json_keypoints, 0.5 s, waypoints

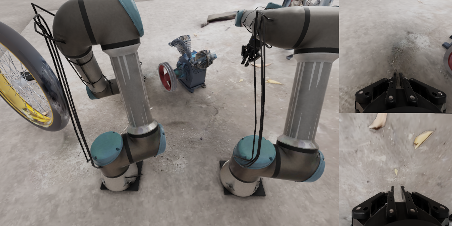R 665 -392 134, -15 25 -96, -86 -51 0, 25. L 575 269 24, 49 -8 -87, -15 -99 0, 12. Camera -334 -3 754, 68 6 -73, 5 -100 -3
{"right": {"points": [683.0, -422.8, 248.4, 684.0, -381.0, 133.7, 645.3, -403.8, 133.8]}, "left": {"points": [516.6, 278.3, 128.4, 572.9, 253.5, 24.2, 577.8, 285.0, 24.1]}}

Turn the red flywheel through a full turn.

{"right": {"points": [683.0, -422.8, 248.4, 684.1, -381.0, 133.7, 645.4, -403.9, 133.8]}, "left": {"points": [503.9, 260.2, 164.5, 561.9, 231.1, 63.0, 567.9, 250.6, 62.9]}}
